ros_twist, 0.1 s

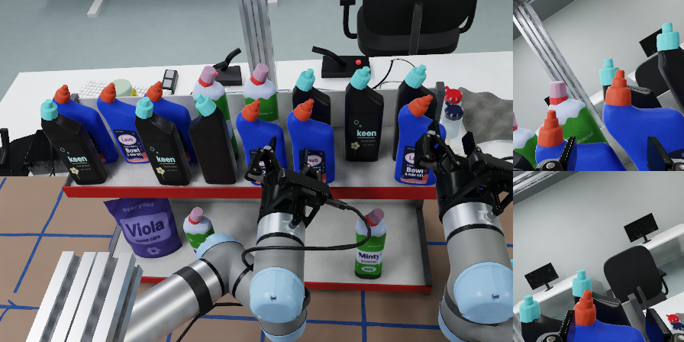R 640 -378 572, 100 0 -1, -1 -90 -43, 62. L 640 -103 536, 100 0 -2, -1 -86 -51, 60. Camera 13 -198 1196, 65 17 -74, 11 -99 -13

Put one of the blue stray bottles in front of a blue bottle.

right_twist: {linear: {x: -0.004, y: -0.002, z: -0.001}, angular: {x: 0.00, y: 0.00, z: 0.00}}
right_gripper: {position: 0.061}
left_twist: {linear: {x: 0.003, y: -0.009, z: 0.007}, angular: {x: 0.00, y: 0.00, z: 0.00}}
left_gripper: {position: 0.061}
